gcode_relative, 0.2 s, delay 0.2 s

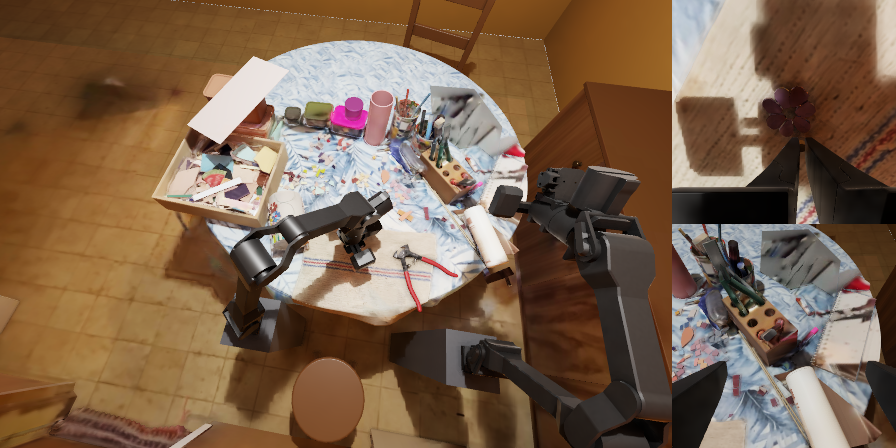R 354 -296 290, 77 5 -64, 4 -100 -3, 86. L 259 68 37, -1 2 -100, -82 -57 0, 3. Camera -7 71 815, 39 6 -92, 16 -99 1

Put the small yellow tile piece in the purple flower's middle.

T2 G91 G1 X5.5 Y-3.0 Z-5.0 A0.0 B0.0 C0.0 S1.6
